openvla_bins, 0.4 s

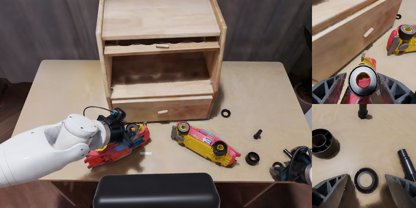R 449 228 872, -19 10 98, 94 -28 21, 58. L -85 86 822, 47 0 88, 74 55 -39, 45. Camera 853, 1 -58 -81

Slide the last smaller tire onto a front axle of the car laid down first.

128 128 128 128 128 129 173 132 124 132 128 128 128 0
